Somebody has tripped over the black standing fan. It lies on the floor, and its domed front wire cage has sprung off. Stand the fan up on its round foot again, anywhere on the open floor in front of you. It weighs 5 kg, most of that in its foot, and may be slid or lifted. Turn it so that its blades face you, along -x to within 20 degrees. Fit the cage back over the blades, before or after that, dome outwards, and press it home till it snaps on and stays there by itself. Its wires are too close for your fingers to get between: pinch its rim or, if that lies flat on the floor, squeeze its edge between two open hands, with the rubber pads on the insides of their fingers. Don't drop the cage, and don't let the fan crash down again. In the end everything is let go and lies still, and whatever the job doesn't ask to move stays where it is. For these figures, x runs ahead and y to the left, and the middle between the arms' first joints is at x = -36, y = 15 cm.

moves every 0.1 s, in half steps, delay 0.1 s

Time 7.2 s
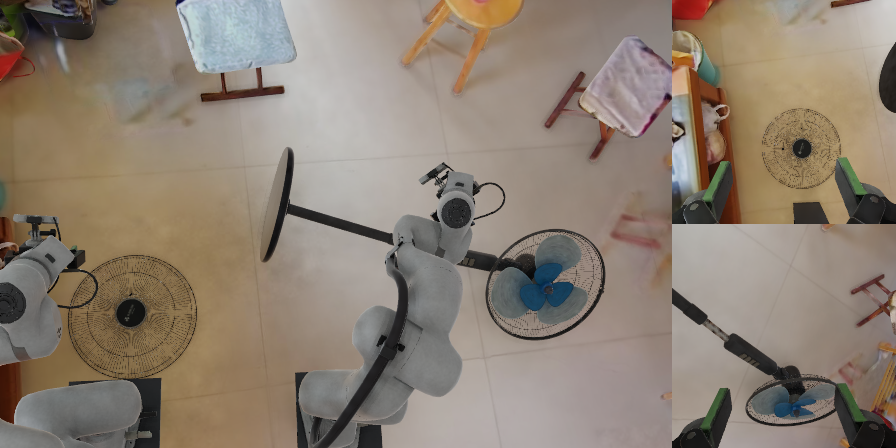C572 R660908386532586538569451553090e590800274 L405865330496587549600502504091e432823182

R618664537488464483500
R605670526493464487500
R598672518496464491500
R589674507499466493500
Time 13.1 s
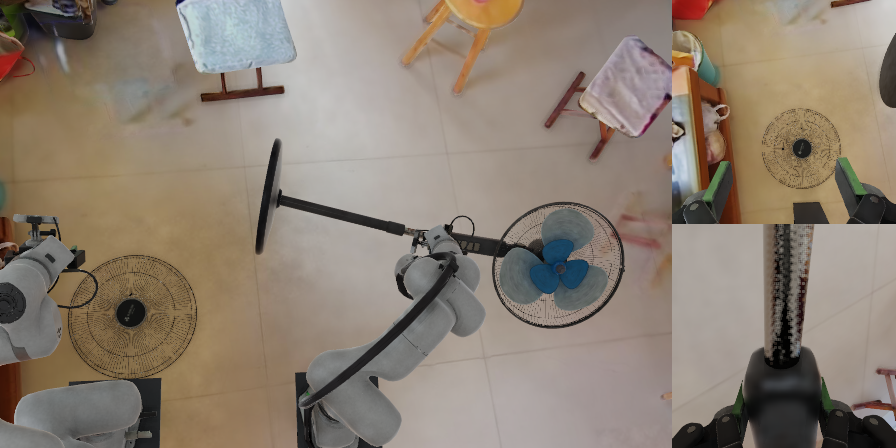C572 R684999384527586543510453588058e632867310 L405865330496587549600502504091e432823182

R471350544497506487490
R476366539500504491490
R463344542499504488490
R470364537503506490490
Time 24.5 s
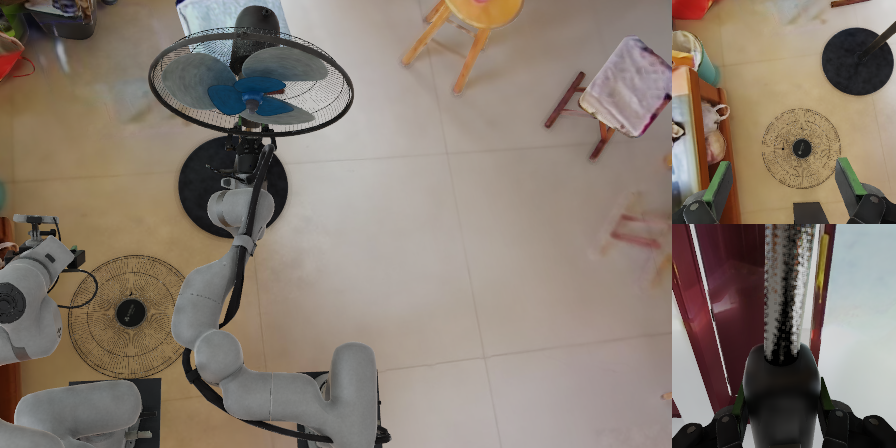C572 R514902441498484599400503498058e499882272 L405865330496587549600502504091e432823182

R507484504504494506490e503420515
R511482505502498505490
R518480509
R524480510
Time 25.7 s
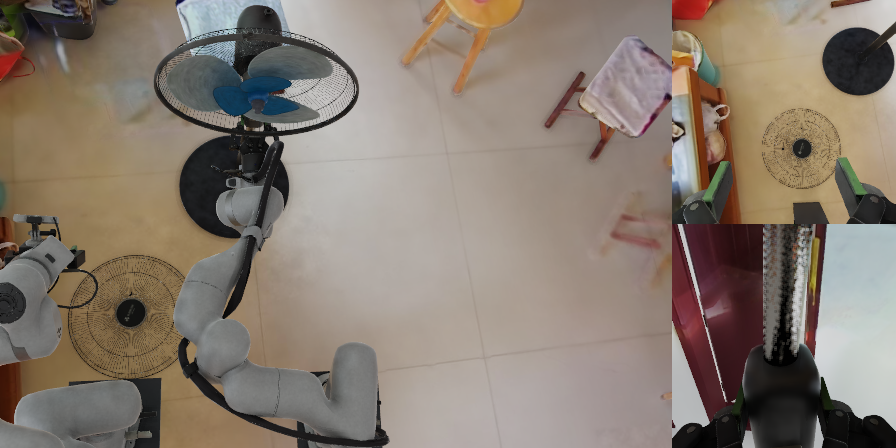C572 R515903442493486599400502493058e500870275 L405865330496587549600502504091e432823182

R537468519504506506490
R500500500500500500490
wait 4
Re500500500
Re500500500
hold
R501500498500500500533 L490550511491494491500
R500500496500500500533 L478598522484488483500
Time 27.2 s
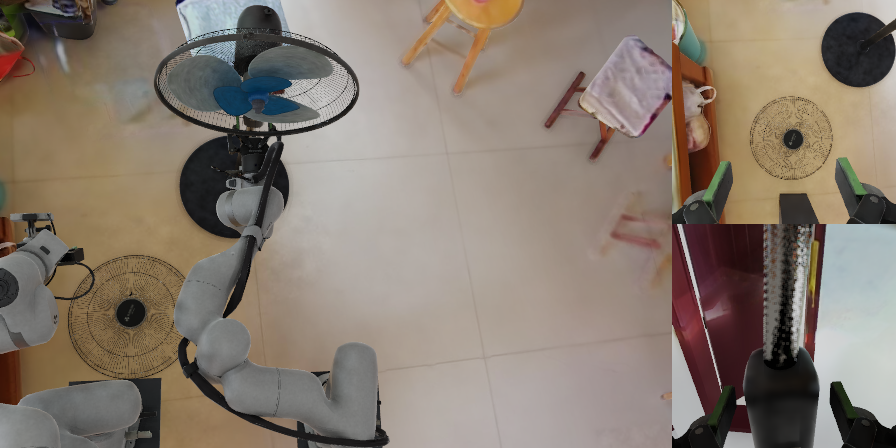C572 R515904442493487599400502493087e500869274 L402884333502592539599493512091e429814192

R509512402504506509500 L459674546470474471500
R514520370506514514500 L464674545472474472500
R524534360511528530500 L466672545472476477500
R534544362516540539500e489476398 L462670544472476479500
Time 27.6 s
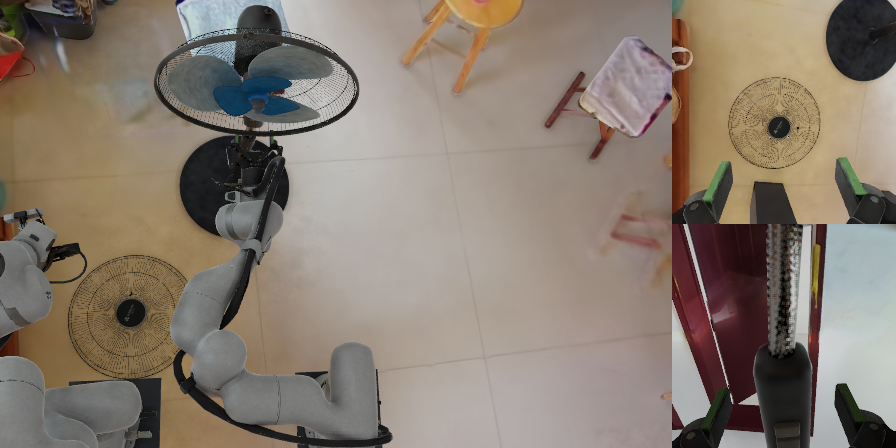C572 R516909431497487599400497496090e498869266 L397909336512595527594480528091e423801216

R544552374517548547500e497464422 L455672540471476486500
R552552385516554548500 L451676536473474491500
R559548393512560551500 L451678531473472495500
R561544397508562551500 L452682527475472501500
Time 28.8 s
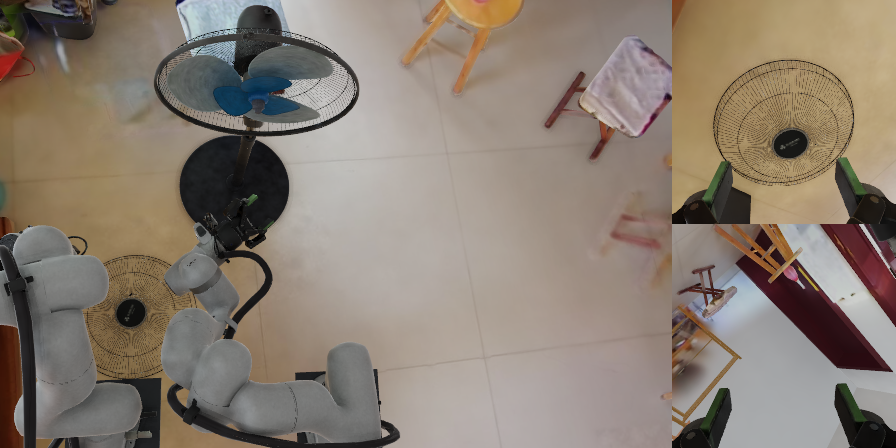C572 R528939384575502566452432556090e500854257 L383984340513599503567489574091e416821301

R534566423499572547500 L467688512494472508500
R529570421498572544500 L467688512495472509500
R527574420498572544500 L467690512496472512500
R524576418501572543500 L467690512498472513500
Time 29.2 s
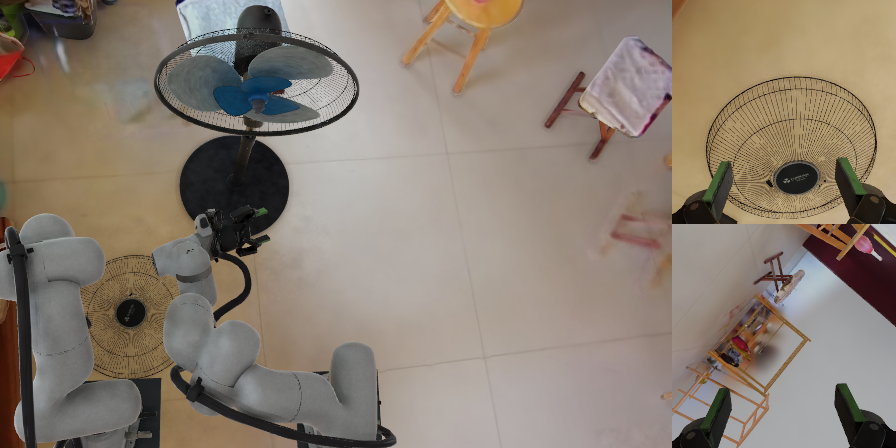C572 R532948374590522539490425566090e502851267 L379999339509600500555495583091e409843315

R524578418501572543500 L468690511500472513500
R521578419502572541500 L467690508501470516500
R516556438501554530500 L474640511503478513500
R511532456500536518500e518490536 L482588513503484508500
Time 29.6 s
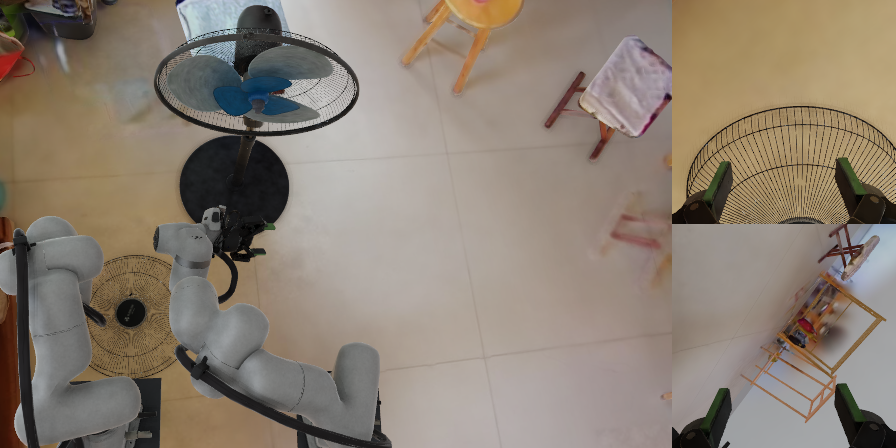C572 R534959364590541510527427562090e505849275 L376999338503600498545500589091e404867321

R507516468499520506500e510492521 L488542519504490504500
R504510471498514504500 L491512522505492503500
R505508473497512501500 L494498521505494503500
R509506478498510499500 L497496514504494502500
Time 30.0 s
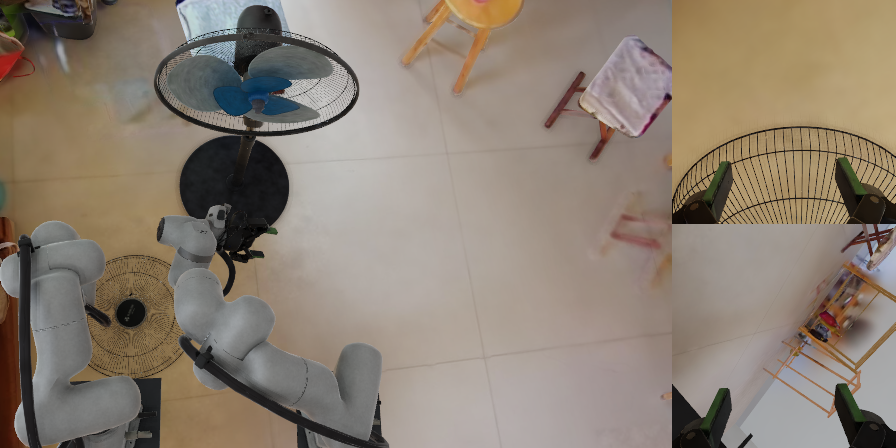C572 R534961362588547503536428560090e507848279 L374999338501600499541501591091e403877322

R511506479498510499500 L500498509
R513506479498510499500 L501498507
R513506479498510499500 L501498507
R513506479498510499500 L501498507
R513506479498510499500 L501498507
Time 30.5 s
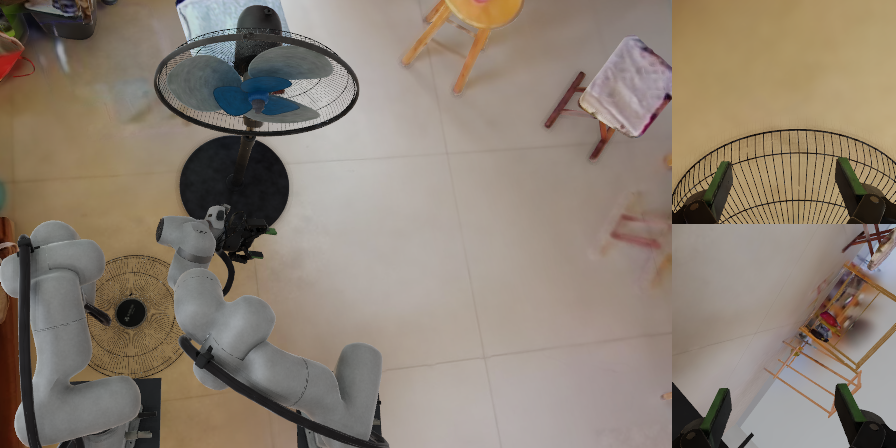C572 R534961362588546503536428560090e507848279 L374999339501600499541500591091e403877322

R511506483498510499500 L501498507
R508504488500506500500 L500498504
R505504494
R502504496
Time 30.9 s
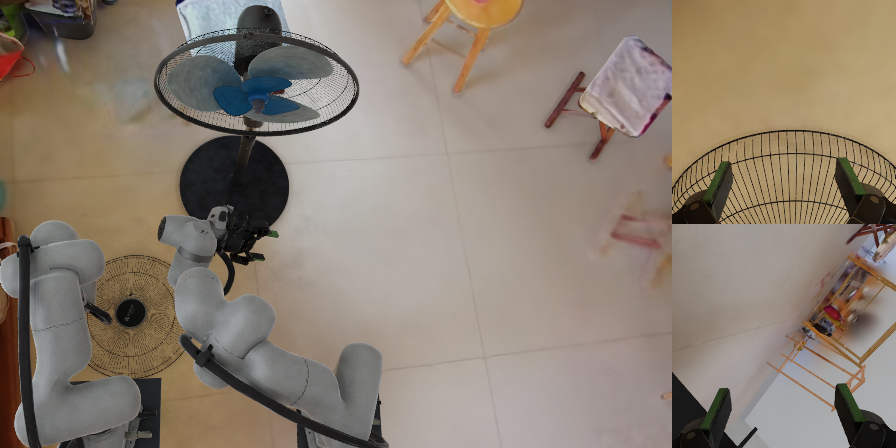C572 R535962360589546500538428559090e507848279 L374999340500600500540500592091e403877322

R502504496
R502502496
R502502496
R502502496
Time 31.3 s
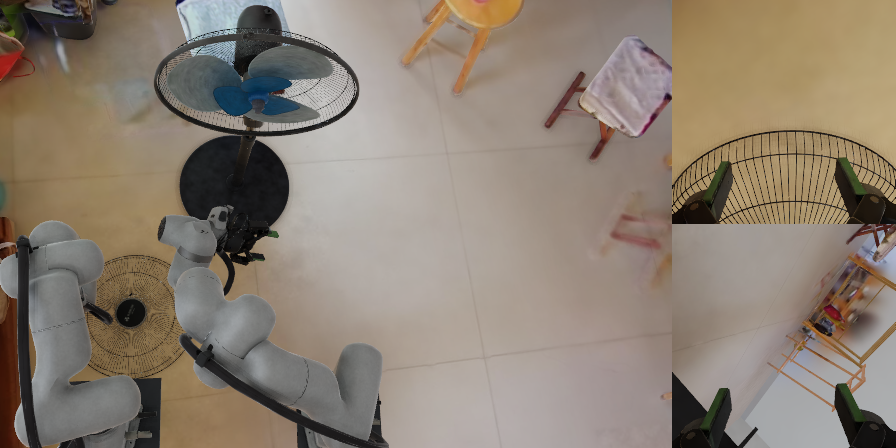C572 R535962360589546500538428559090e507848279 L374999340500600500539500592091e402877322

R502502496
R502502496
R502502496
R504502497
hold
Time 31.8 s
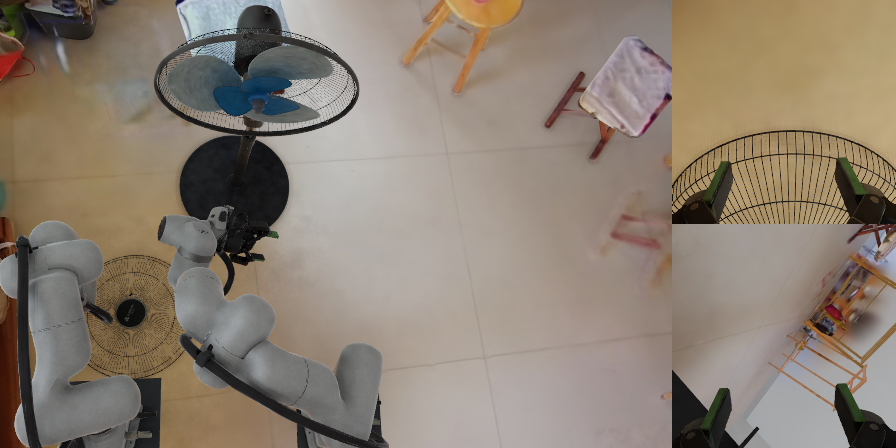C572 R535962360589546499538428559090e507848280 L374999340500600500539500592091e402877321

hold
R506522479501520512500 L493528505
R507546459502538523500 L485556512500500500500
R511562447502554532500 L485582508500498500500
R512570446502562535500 L484600501
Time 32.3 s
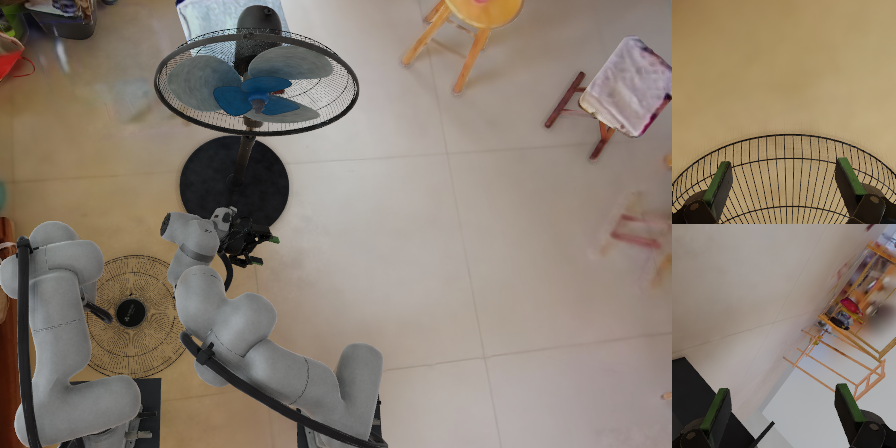C572 R535966356585552490549431553090e508848281 L373999341500600501539499592091e402880321

R508572448503564538500 L498596490498496499500
R504572448505564538500 L509584487
R499574448507564539500 L528558485498496495500
R498574445508566538500 L544536484497496492500
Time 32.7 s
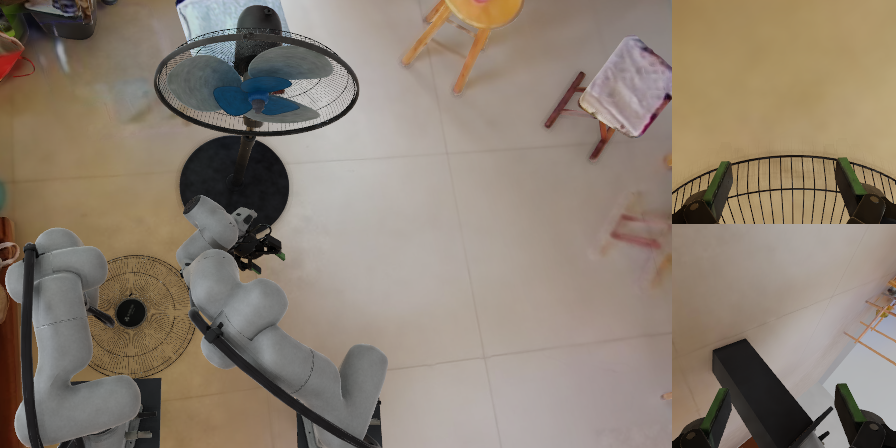C572 R537977347566565464575442532090e513847290 L374999339500600500537500593091e403890320

R498576443506566537500 L566518480495496484500
R498576443505566534500e560478562 L582508472491496478500
R499578444506566532500e562482563 L606504459485494463500
R498580445506568532500 L626500447480496452500
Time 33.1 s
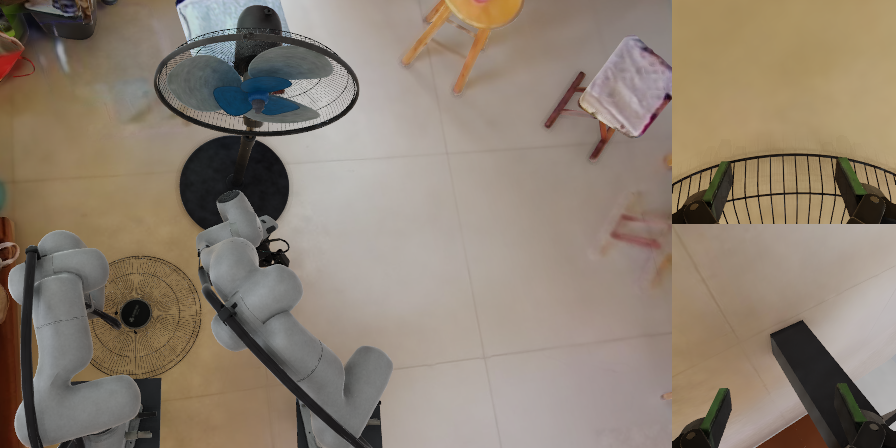C572 R536989338537575446590457502090e520846299 L382999337507600499535499594091e403893320

R500580446507570530500 L634492438476496445500
R503580445508570529500 L633486433474498444500
R507582447511568528500 L629482431475498452500
R511586447511566523500 L626480429477498457500
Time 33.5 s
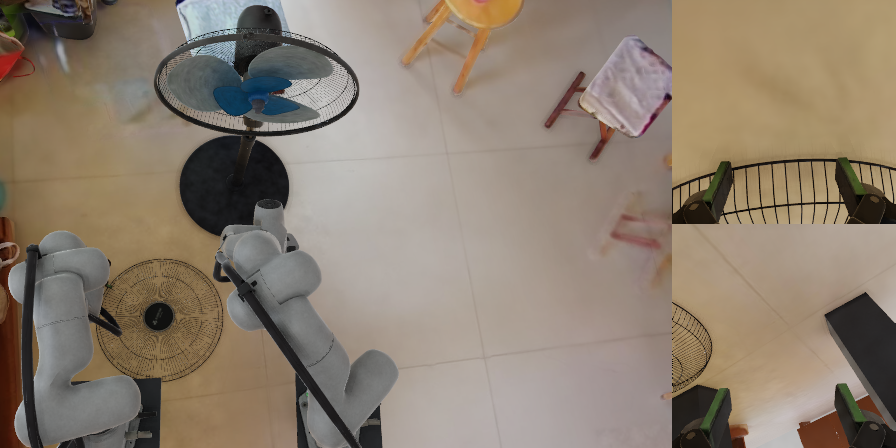C572 R534999329502580439589471465090e529847308 L401999331533594493533496594091e403892320

R517592448512566520500 L620482431481498470500
R522598448513566518500 L617484434485498481500
R524606447513566513500 L607484440488498489500
R525612446513566509500 L591486445489496495500
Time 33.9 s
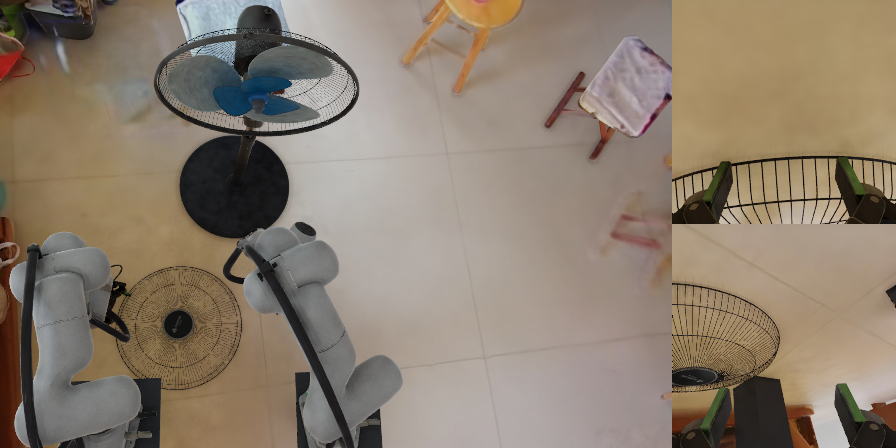C572 R533999322470580449572484433090e539850317 L419999324546588488531497595091e404892321

R524616445513566505500 L536478455492494498500
R521620441515566501500e591604560 L489470465496492500500
R518624437514566494500e585616550 L450454448496480500500
R516628434513568491500 L429438428498466499500
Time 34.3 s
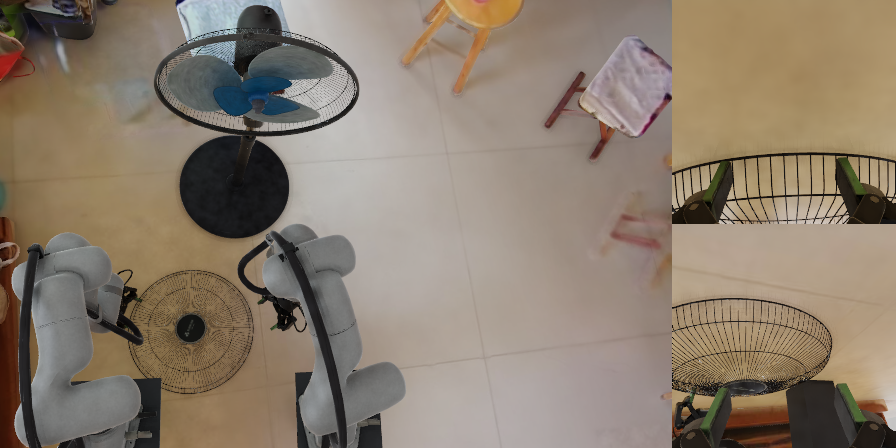C572 R532999313448581473537494407090e551863326 L425999319548587488525499597091e401890319

R513634435514566485500 L440436380499446497500
R516640434513564479500 L460438341500430496500
R516610446507540481500 L487450370499448493500
R518576460505518487500 L503462419499470493500
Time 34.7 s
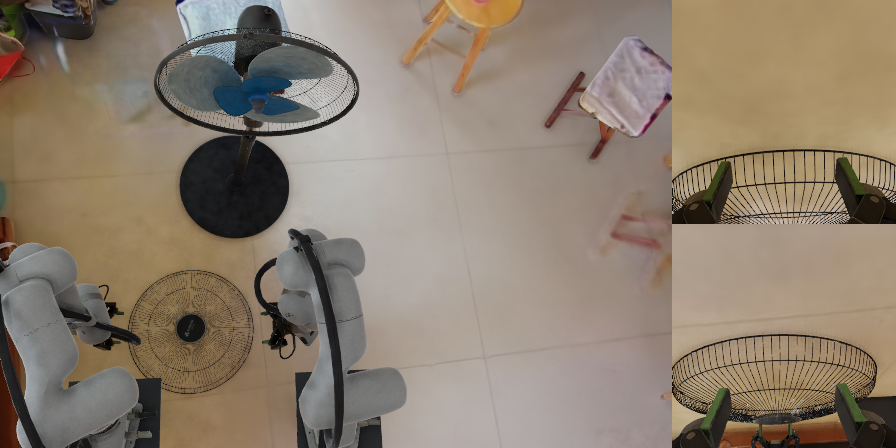C572 R531999307446584497504499400090e558876330 L416999305548588501498500600091e386887314

R520546479502502492500 L506476470500490496500
R521526490502498492500 L508484493
R522518491501496494500 L513486497497506501500
R523516485499494493500 L510488494496506503500
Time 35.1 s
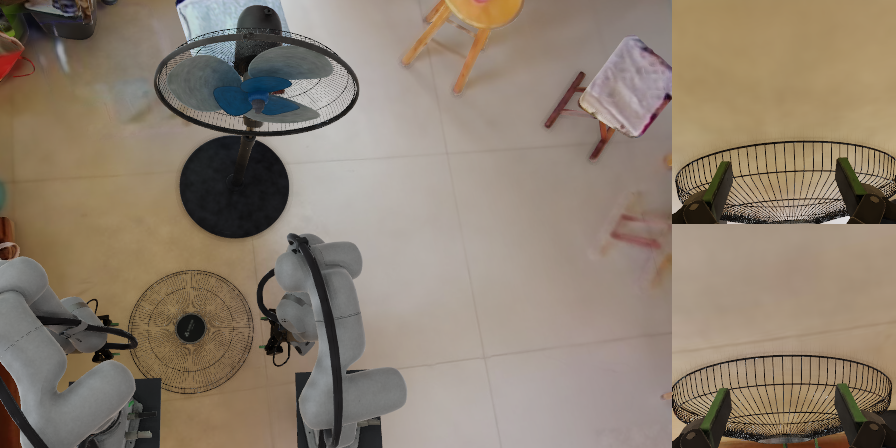C572 R530999306447585502497500400090e558882329 L416999299551586508487498599091e374887306

R524514479499494493500 L505488489496506503500
R525514477499494493500 L502490487496506503500
R525514477499494493500 L501490485497506501500
R525514477499494493500 L501490485
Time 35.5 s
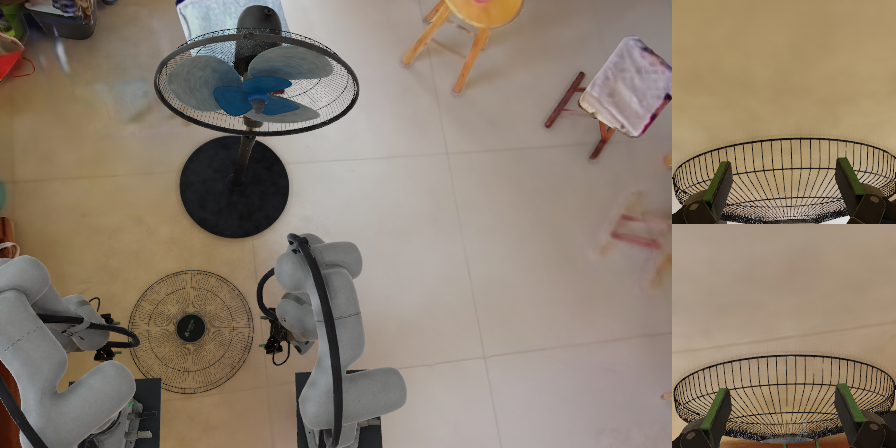C572 R530999306447585502497501400090e558883329 L416999299550586507488499599091e375887306

R525514477499494493500 L501490485
R525514477499494493500 L501490485
R525514477499494493500 L501490485
R521512481498496495500 L500490487
R513508487498496495500 L496494489
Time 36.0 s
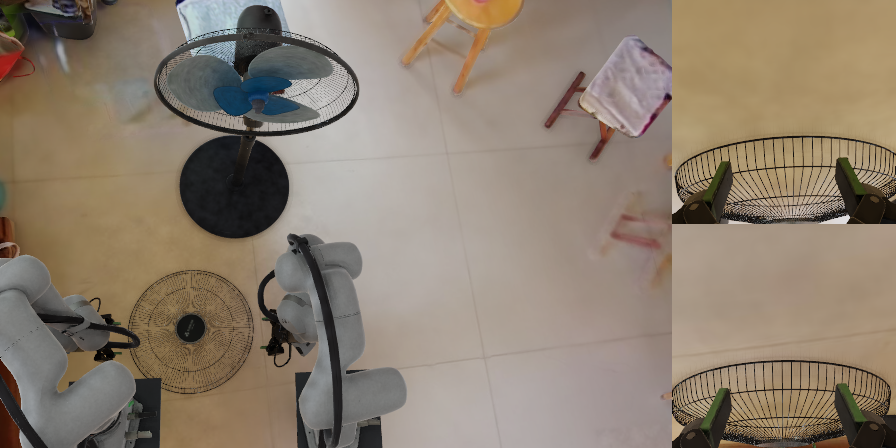C572 R532999304448586502498501400090e558883329 L417999299550586506489499599091e375886307

R508504493 L496496494
R506502496 L496498496
R506502496 L497500496
R506502496 L497500496
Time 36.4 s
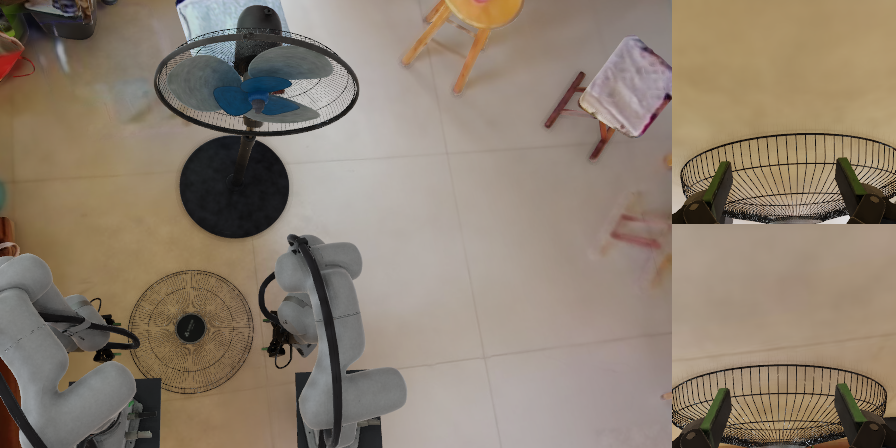C572 R533999303449586501499501400090e558884329 L417999298550586505490500600091e376885307

R504502497 L497500496
L497500496
L497500496
hold
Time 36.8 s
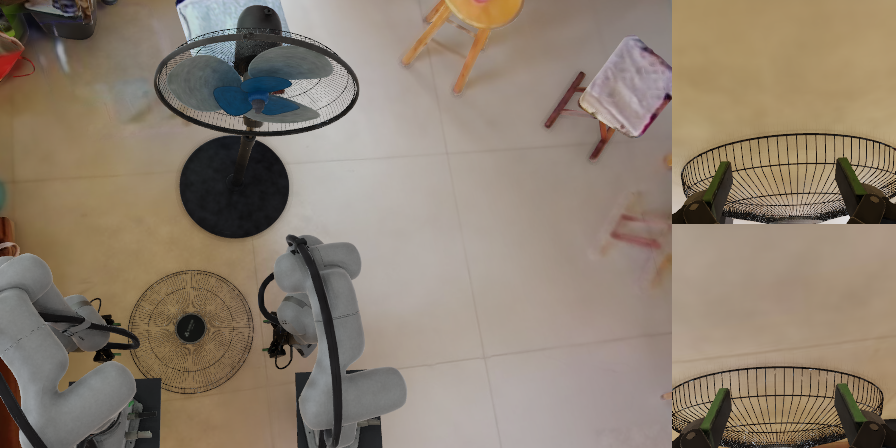C572 R533999303450586500500500400090e557884329 L417999298550587505490500600091e376885307

hold
hold
hold
hold
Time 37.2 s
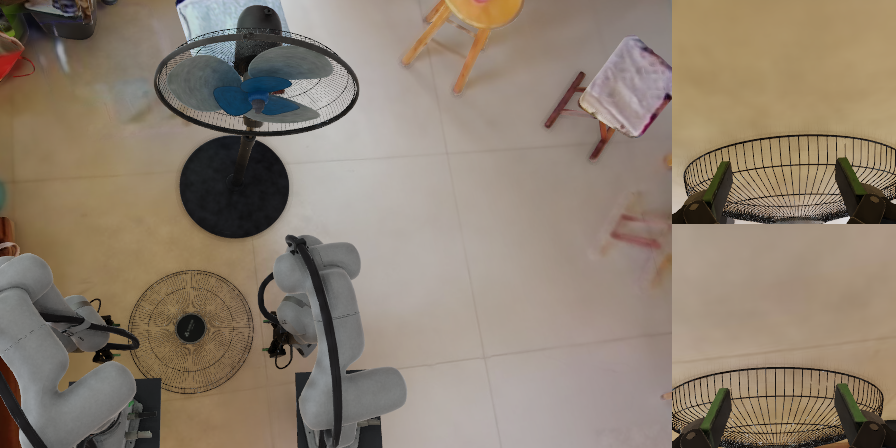C572 R533999303450587500500500400090e557884329 L416999297550587505491500600091e376885308

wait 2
R491502518 L496502521
R482506536 L492506538
R477522533 L497524537
R471538521 L504544527
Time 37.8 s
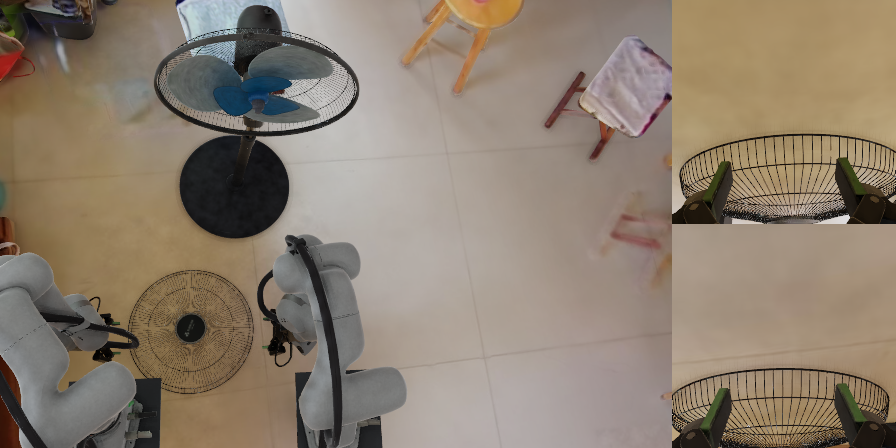C572 R533999306451587501500501400090e556884329 L416999300550586505490500600091e377885308

R469548504 L515556514
R469556491 L522566505
R469552486495500502500 L525562499
R470542489 L527554500
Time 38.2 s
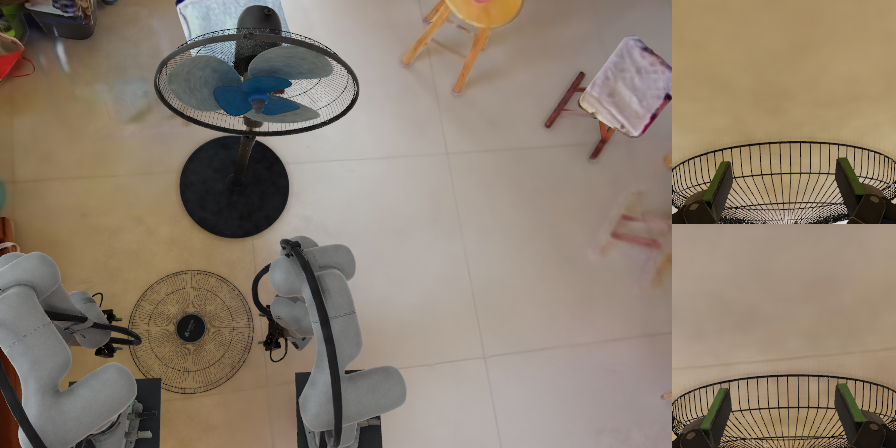C572 R529999309451587502500502400090e554888328 L418999303550586505491500600091e379888310

R468530493 L528544503e524544505
R469522495 L529534508e527536509
R468514497e474514489 L530528511
R470510498e472510488 L529524508
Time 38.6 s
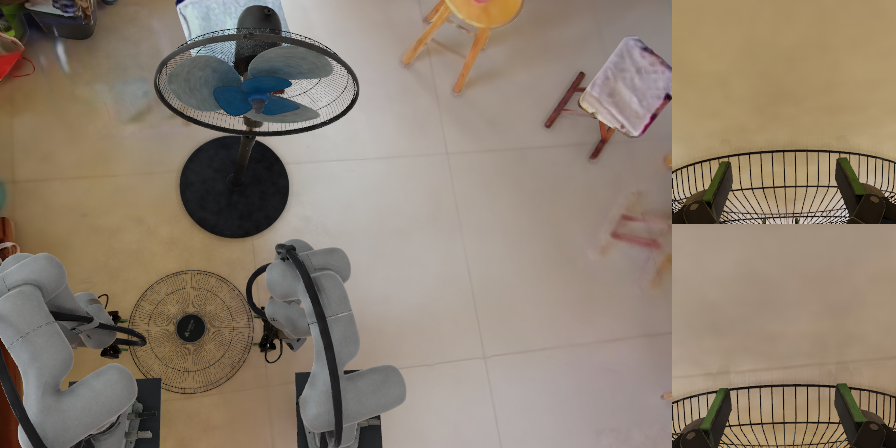C572 R525999308450587501501501400090e551892326 L422999302551586504491500600091e382892311

R469508495 L529522506
R467508494 L530520506
R467506494 L533518506e520522505
R468504497 L533518506e523520507
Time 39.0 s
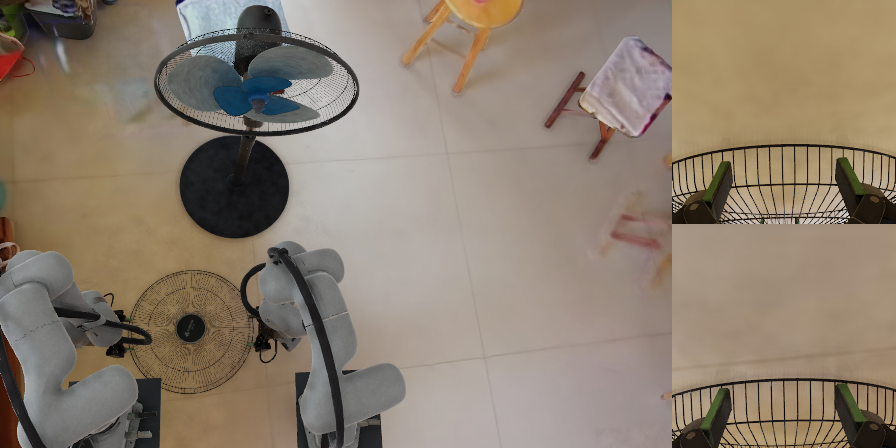C572 R521999308451587500501501400090e548892325 L425999303550586504490501599091e385893313

R462502499496504503500 L538516506
R455500500498504504500 L546514507
R449496499497504505500e474500489 L549510509
R443494498499502506500e469498486 L555506507
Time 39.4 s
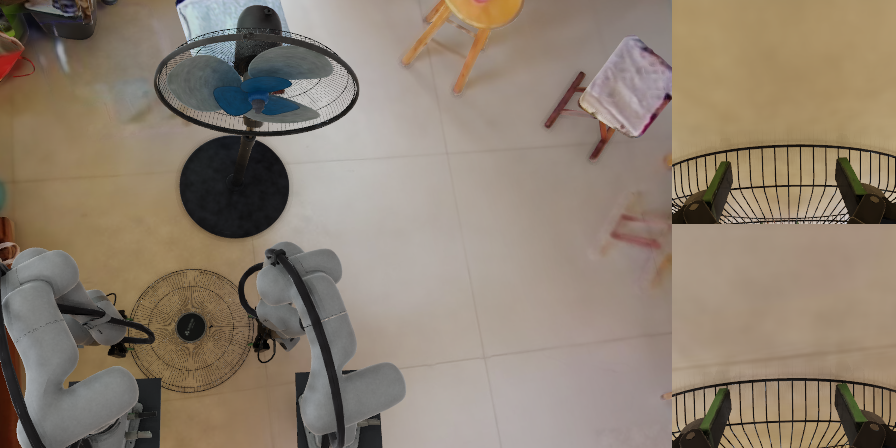C572 R521999308453588500501500400091e547892324 L426999303548587504490501599091e388893314

R438482498498502508500 L559494507e525502513
R434470498500502509500 L564482506e526490515
R429442502499502511500 L569454510503500495500
R426416505499500511500 L573426515502502492500
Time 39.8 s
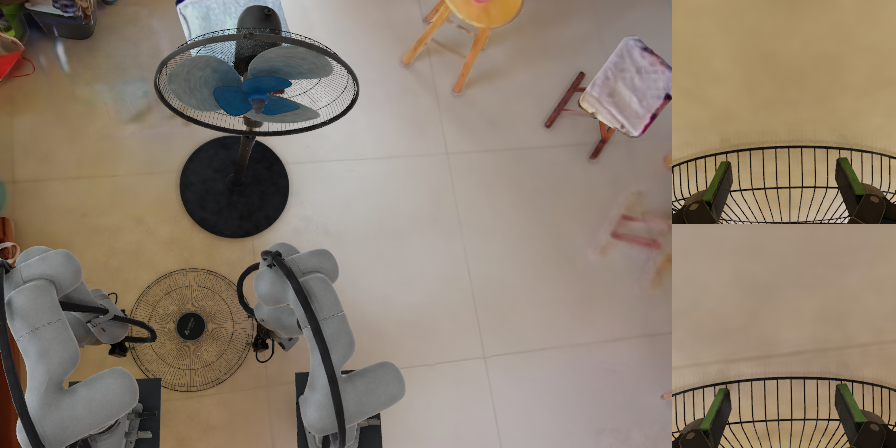C572 R521999308455589500500500400091e545890324 L426999304546588504489501599091e389891315

R421380514500500513500 L577388521503502490500
R414348519500498513500 L579360529504502488500
R409320530499498515500e497334496 L583336540502502487500
R405302537500498518500 L587320549502502487500e511336496
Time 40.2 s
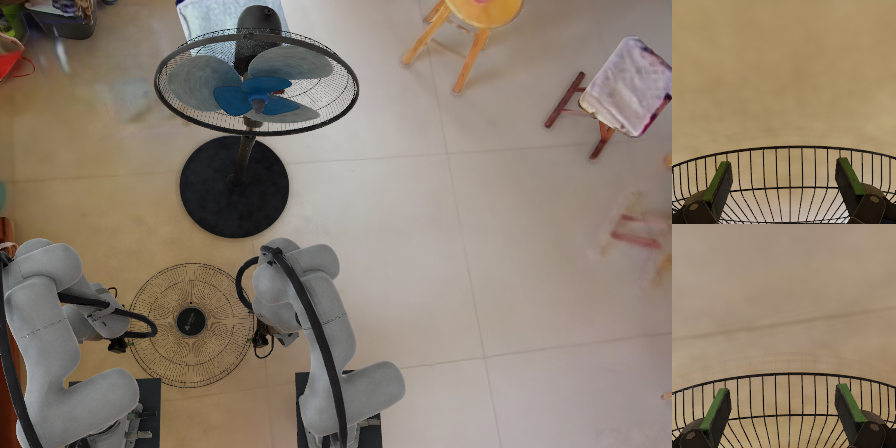C572 R521999312457590501499500400091e544881324 L426999307545589505489500599091e391881317

R404338525501498521500 L587358535502502487500e512374495
R406380508500498522500 L590400517501502485500
R407422489499496524500 L590442499499502484500
R409452481497496523500 L593472489497502483500
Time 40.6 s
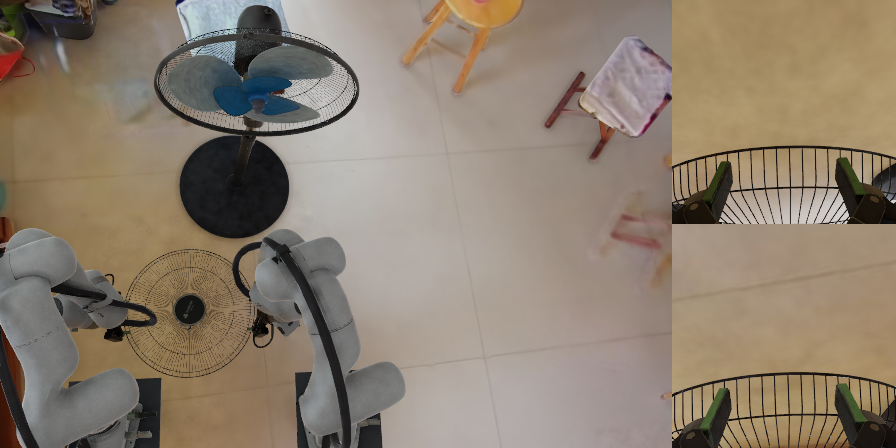C572 R520999318459591502498501400091e544864324 L425999314543590507489498599091e391863316

R409464481497496523500 L592486491497502483500
R406466486497496523500 L592488495497502483500
R406466491499496524500 L589490500499502484500
R405466492499496524500 L589490502499502484500
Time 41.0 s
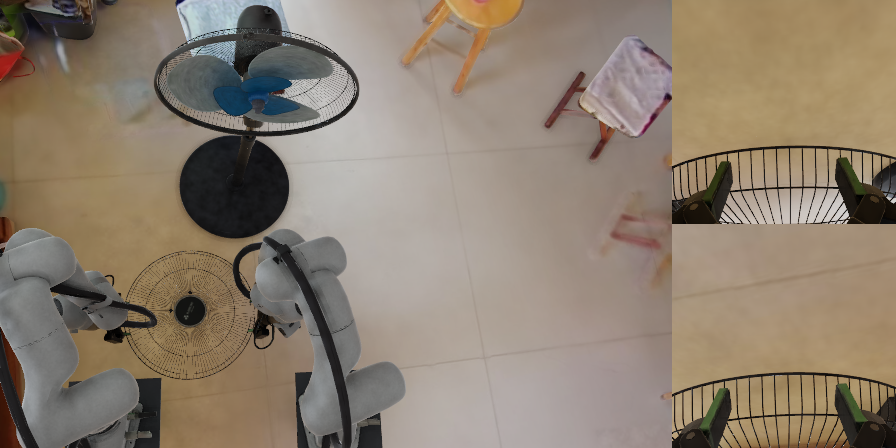C572 R521999317459591501498500400091e545862323 L425999312543590506489499599091e392861316

R405466492499498524500 L589490502499502484500
R415432508503496524500 L597454518504502484500
R426398523508496524500 L604420533508502484500
R435364536512496524500 L611388547513504484500
R441342546515496523500 L615364556514504485500
R443334545517496524500 L613358555516504486500
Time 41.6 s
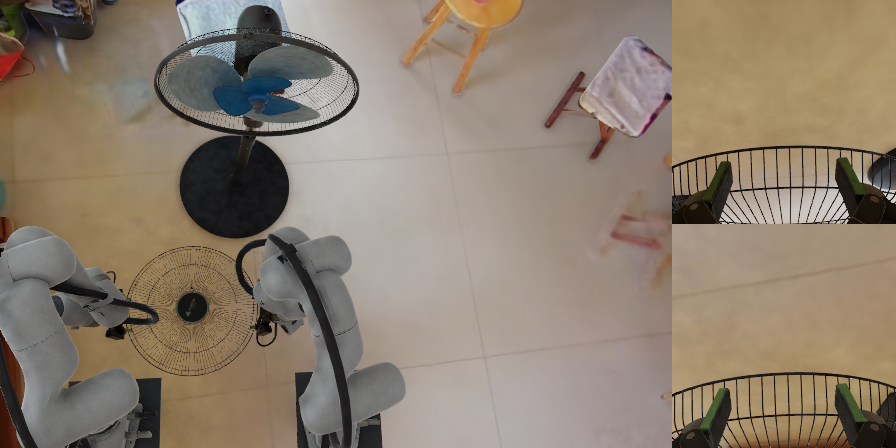C572 R523999320459591504498503400091e547855323 L428999316544590508489496599091e393855315

R441336542517494524500 L610360549516504486500e537382463
R438344534515494523500 L607368541514504485500e539388459
R437352531515494523500 L607374536514504485500
R436356528515492523500 L605380535514504485500
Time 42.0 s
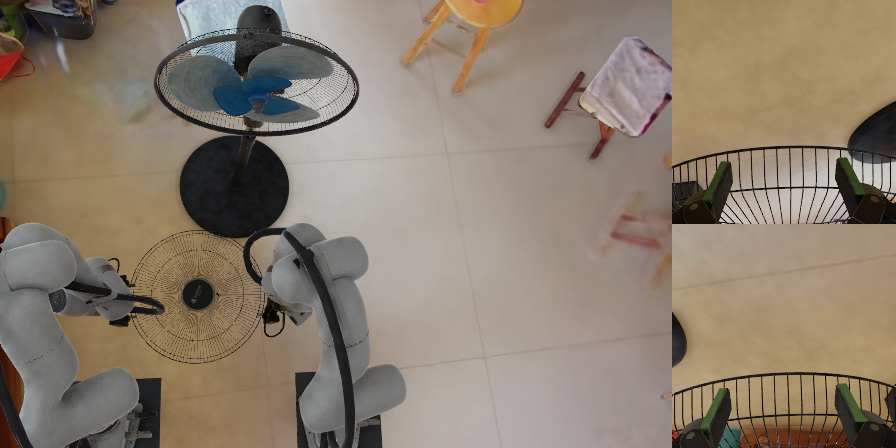C572 R528999328459591511497510401091e553839318 L432999324543589514490489599091e397839310

R436360528515492523500 L605382535514504485500
R436360528515492523500 L605382535514504485500
R436358528515492523500 L605380535514504485500
R435358527515492523500e524396404 L604380535516504486500
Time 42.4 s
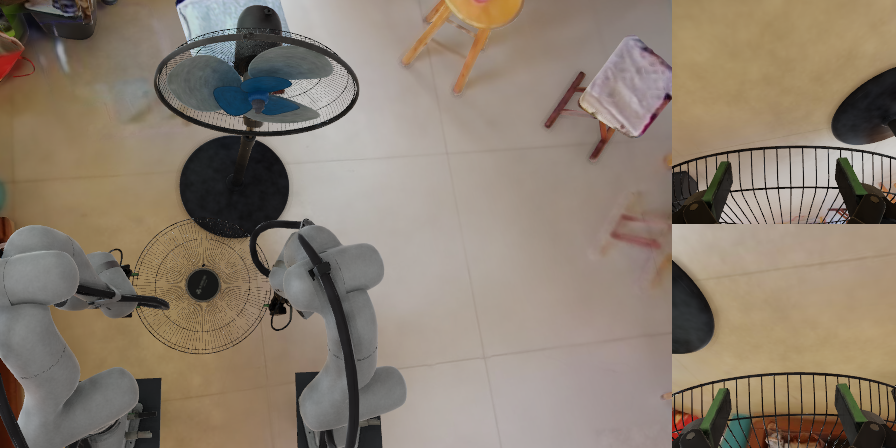C572 R532993334459590516497516401091e559826311 L436990330543588520490483598091e402826302

R434356525516490522500e521400396 L602380534516504486500
R431356521518490522500 L601378531516506486500
R433356518518490522500 L602378529519506485500e572414411
R434356516520490523500 L602378529519508485500e581416402
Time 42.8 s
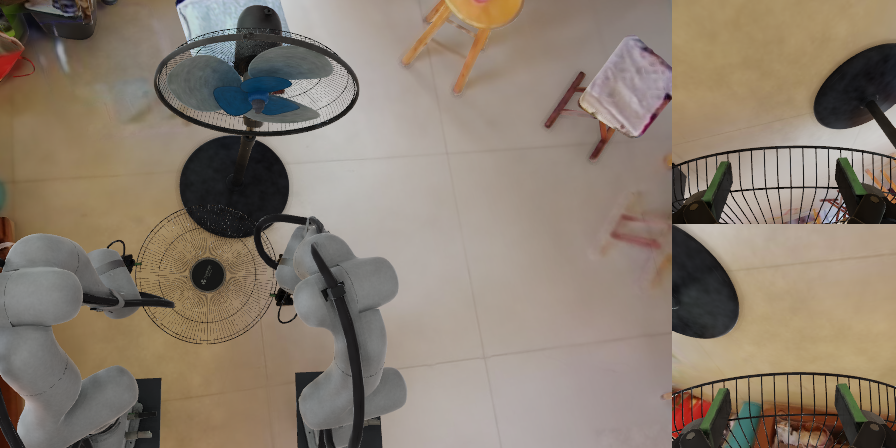C572 R535978340458588523497523403091e563815301 L440976336542587526490476597091e407815292

R436358512520490522500 L603376527519508485500
R436358508520490522500 L604376526521510486500
R436358506520490522500 L605374524521510486500
R436356503520490522500 L604374521521510486500
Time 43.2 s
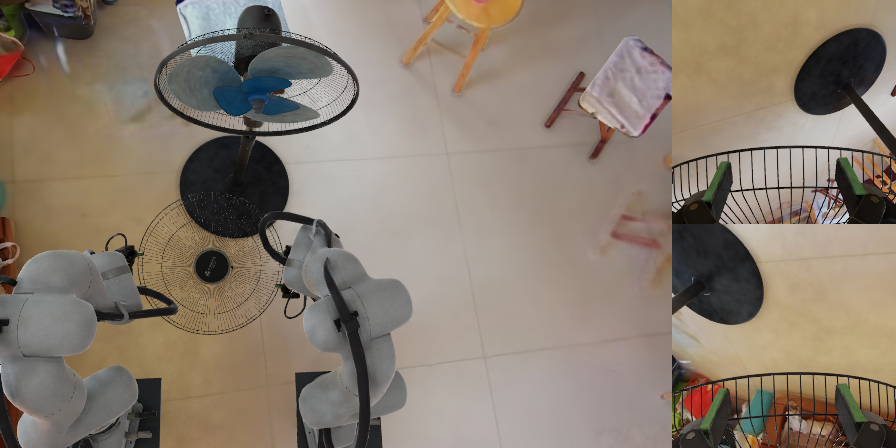C572 R538963345458585531497532405091e567805287 L443961340542584534490467594091e417804279

R434356502521490520500 L603374518521510486500
R433356500521488520500 L601372518522512487500
R434354498523488521500 L602370516522512487500
R436352494524488519500 L605364515524512488500
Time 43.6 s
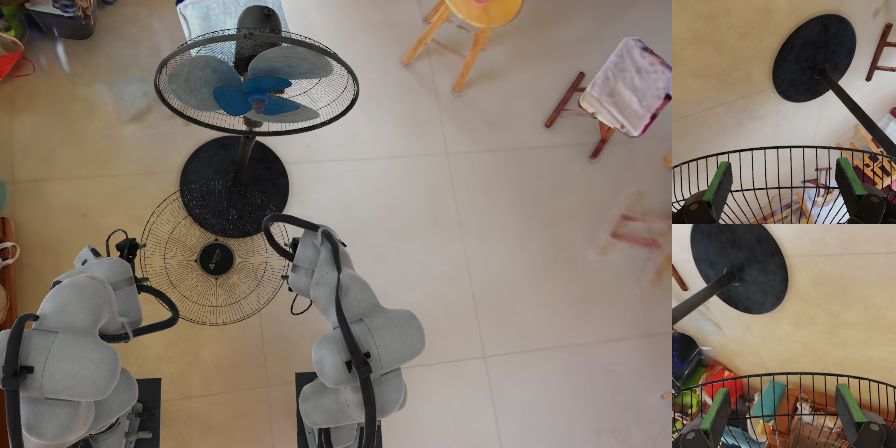C572 R541947348458582539497542409091e571798270 L446945343542580543489458590091e430798260

R437350491526488520500 L607360514526514489500
R439344487529488519500 L607354510528514489500
R440342485529486519500 L608348508530516490500
R439332483531486518500 L609340506532516489500e542548306
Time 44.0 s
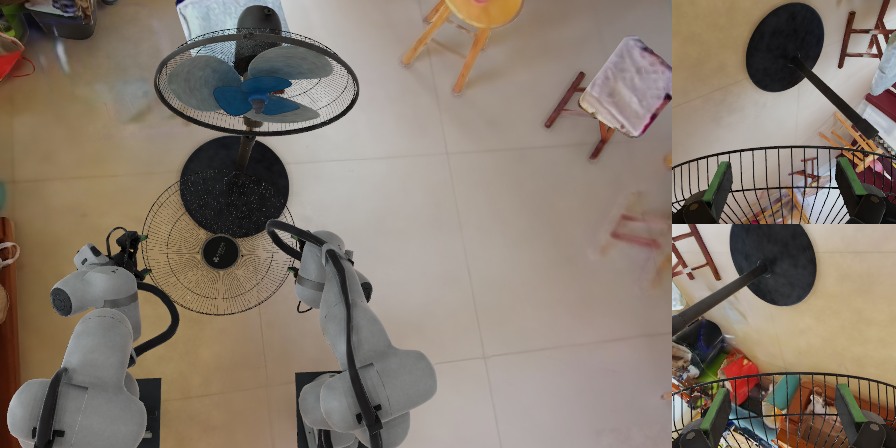C572 R545929351458576549497553415091e574796250 L449928346541574553489447584091e443798238

R439326483533484519500 L609332506534516490500e522558311
R439320483536484518500 L608326508536518491500
R440320485537482519500 L609322510538518492500
R438320489537480519500 L609322515537518494500
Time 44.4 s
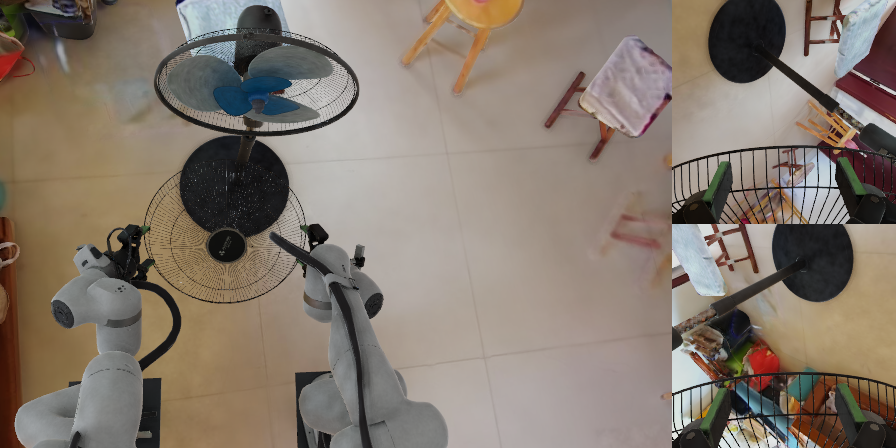C572 R548908354459567562497566425091e579799227 L453908348541565565489433574091e448804214

R438322493537480519500e563570366 L607322518537518494500
R437324500538478517500e556562394 L606324525538518497500
R438326507537478516500 L605326531538518497500e483530449
R437328518537476515500 L607328541537518498500e485512477
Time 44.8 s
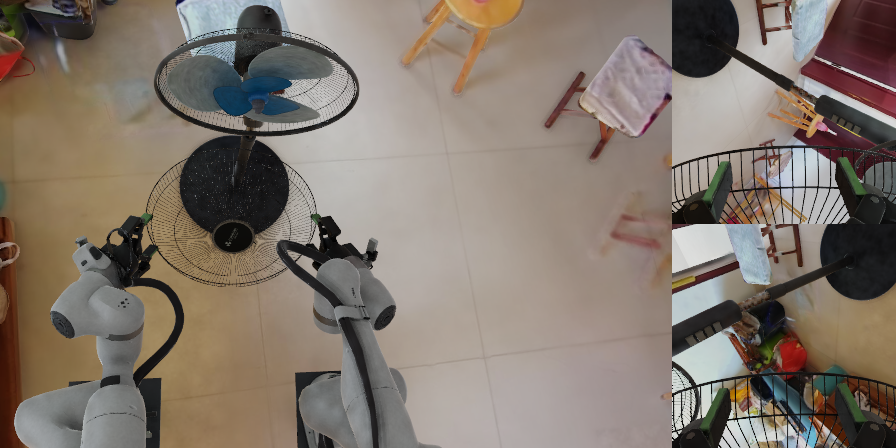C572 R552885357458553574496580440091e585807210 L457885351541551576490420559091e449813198

R438328529538476513500 L607328550537516498500
R439328541538476510500 L606330560538516499500
R438330552538476508500 L607332568538516499500
R435334561538474508500 L603334579539516502500
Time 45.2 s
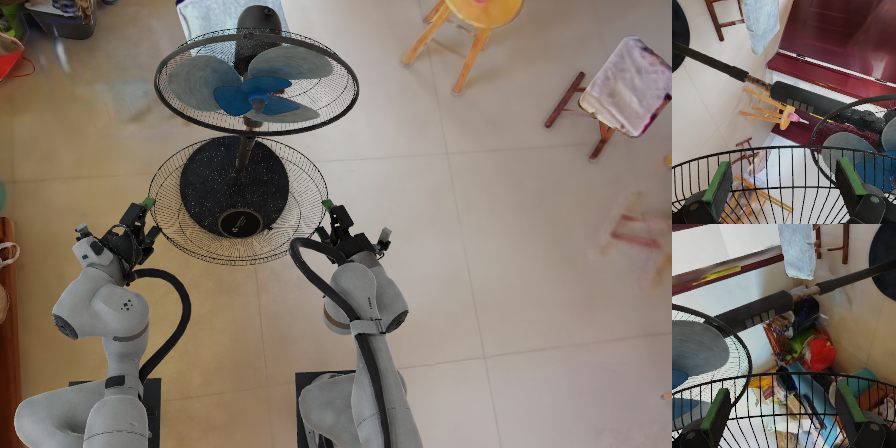C572 R556863362458538582495590456091e587811203 L460863357541536584491411544091e449817194

R432338569538472508500 L602338587538514504500
R433344578539472506500 L602344594538514504500
R434350586538474504500 L603348602538514504500
R434356590537474503500 L604354604536516505500
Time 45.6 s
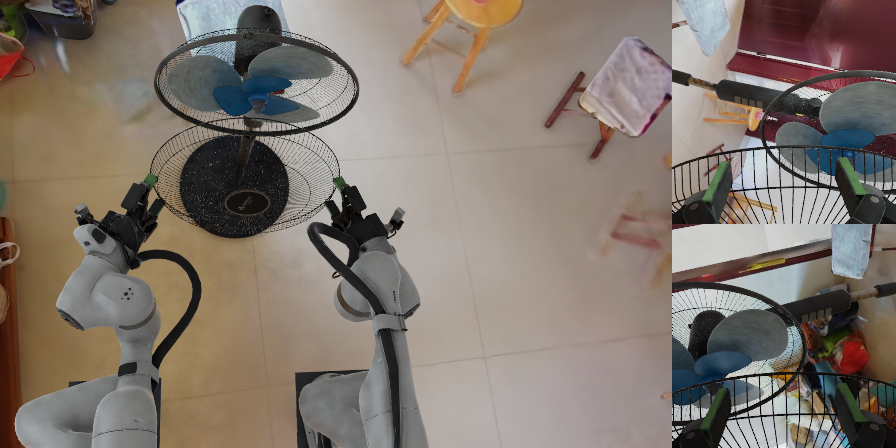C572 R559841371456521587494596474091e586809206 L463841366540520590491404525091e454816198

R433358592537476503500 L603356606536516505500
R432364589536476500500 L602360603535516506500
R432368586536476500500 L601366601535516506500
R426406561527476500500 L596404576526516506500
